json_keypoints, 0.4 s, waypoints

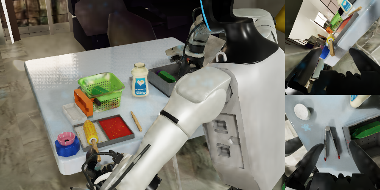R 275 -241 90, 17 7 -98, 75 -65 8, 73. L 257 170 15, 83 -55 -4, -35 -48 -80, 66. Camera -261 594 571, 58 -66 -48, -75 -66 0
{"right": {"points": [255.0, -249.5, 207.5, 239.9, -210.0, 85.9, 310.0, -271.1, 93.1]}, "left": {"points": [156.8, 236.3, 19.6, 241.5, 149.6, -19.9, 272.1, 190.9, 49.6]}}

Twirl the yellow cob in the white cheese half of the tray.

{"right": {"points": [254.9, -249.6, 207.5, 239.4, -209.7, 85.9, 310.3, -271.5, 93.1]}, "left": {"points": [159.6, 241.0, 23.5, 237.7, 140.3, 13.7, 284.2, 213.0, 28.5]}}
